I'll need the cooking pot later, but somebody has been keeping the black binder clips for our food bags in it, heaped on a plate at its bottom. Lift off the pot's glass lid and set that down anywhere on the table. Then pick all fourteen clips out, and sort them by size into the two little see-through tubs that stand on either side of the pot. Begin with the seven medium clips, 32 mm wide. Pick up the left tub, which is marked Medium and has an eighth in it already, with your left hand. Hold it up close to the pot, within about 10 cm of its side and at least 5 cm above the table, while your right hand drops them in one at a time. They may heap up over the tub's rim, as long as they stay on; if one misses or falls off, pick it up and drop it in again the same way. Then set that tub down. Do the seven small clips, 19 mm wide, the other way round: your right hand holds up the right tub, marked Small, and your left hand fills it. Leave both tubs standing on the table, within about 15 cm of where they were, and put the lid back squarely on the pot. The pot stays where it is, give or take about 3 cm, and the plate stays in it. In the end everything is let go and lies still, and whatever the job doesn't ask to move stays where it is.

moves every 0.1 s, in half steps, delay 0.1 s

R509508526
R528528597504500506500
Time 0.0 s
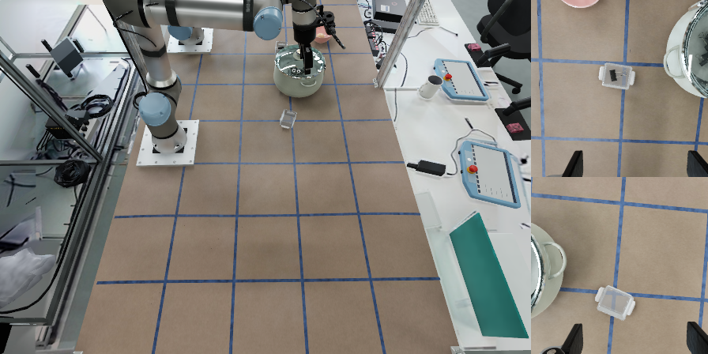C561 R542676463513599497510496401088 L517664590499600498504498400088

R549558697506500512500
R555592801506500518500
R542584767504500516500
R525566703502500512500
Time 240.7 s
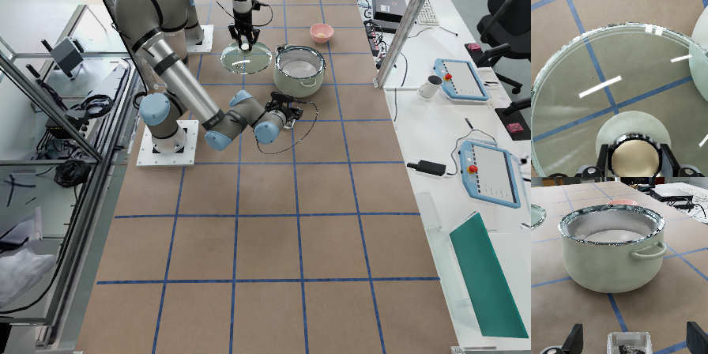C561 R529718459530545584594500467088 L482702530501600500592499462047

L508492500
L504496500
hold
hold
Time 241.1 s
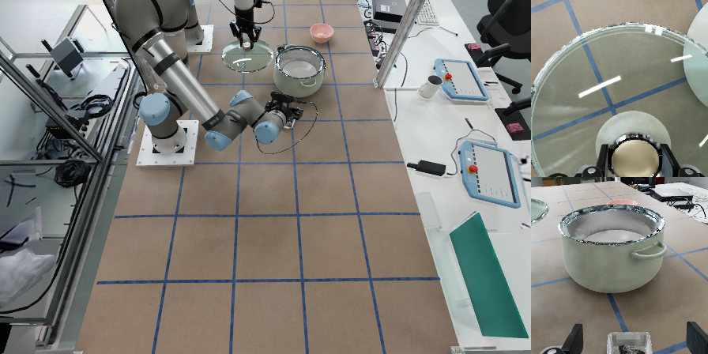C561 R529718459530545584594500467088 L484701530501600500592499462047

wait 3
L516500498
L562498491
L628498483
L700500479
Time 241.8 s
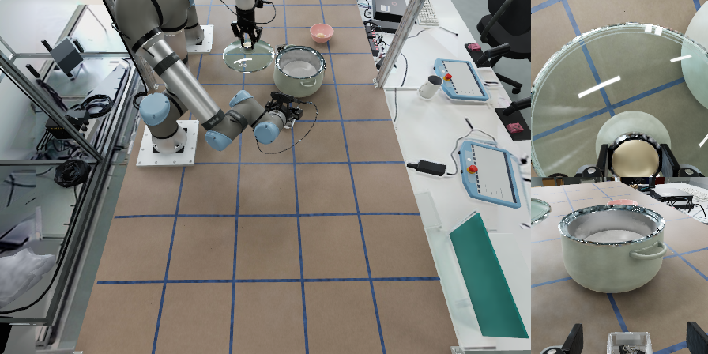C561 R529718459530545584594500467088 L486700529500600500592500461047

L760510484
L718512491
L736526501
L736538513
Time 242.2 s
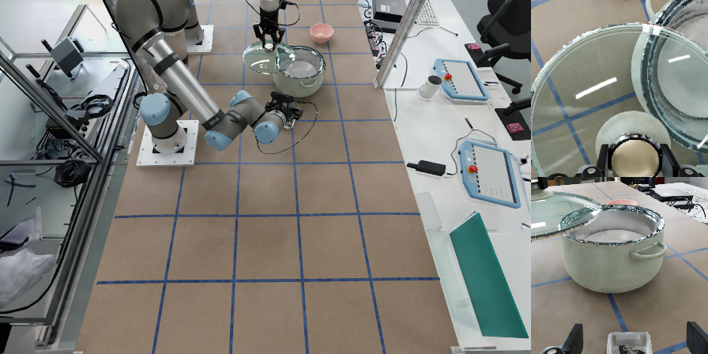C561 R529718459530545584594500467088 L512701527500600500592500462047

L729544521
L693542524
L634532519
L580520514
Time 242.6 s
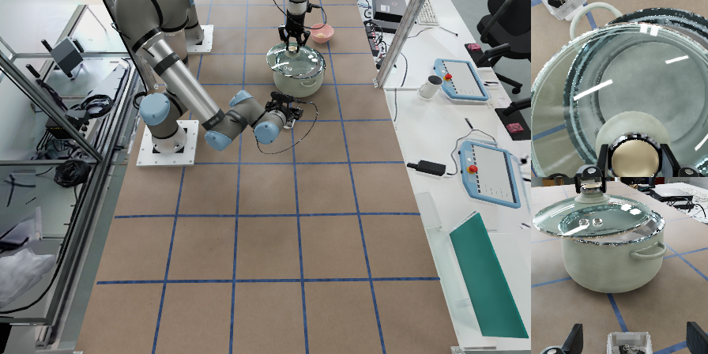C561 R529718459530545584594500467088 L538705529500600500592500462047

L542510507
L520504504
L508502502
L504502500
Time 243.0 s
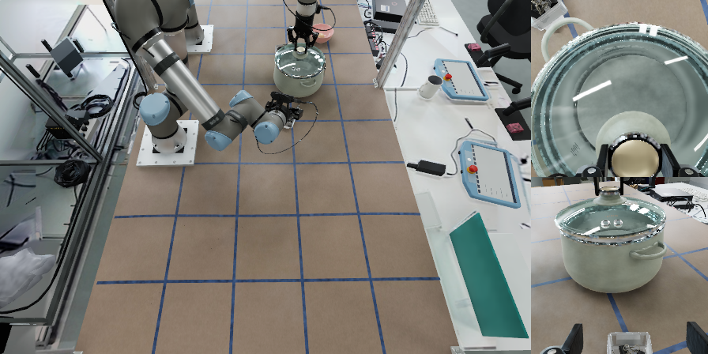C561 R529718459530545584594500467088 L545707530500600500592500462047

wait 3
L498504500
L498508500
L498512500
L498514500
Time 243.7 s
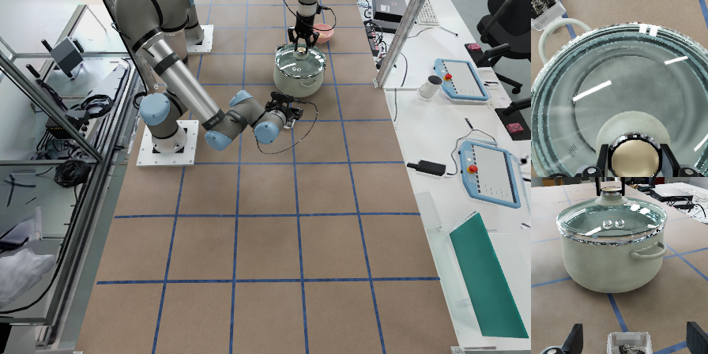C561 R529718459530545584594500467088 L546708530500600500592500462047

L498514500
L498512500
L498508500500500502519
L498504500500500502519
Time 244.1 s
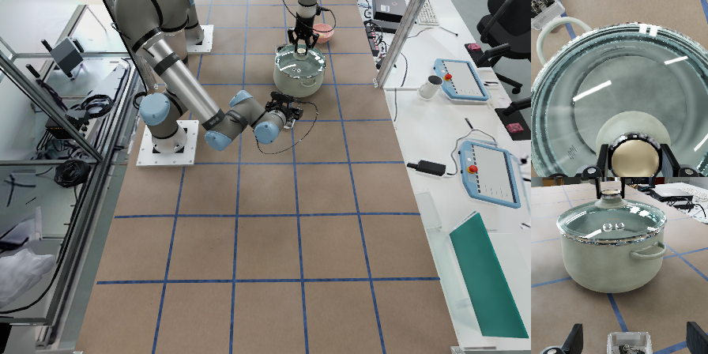C561 R529718459530545584594500467088 L546709530500600500592500462047

L498500500500500502519
L498498500500500500519
L498474502500500500514
L498452504
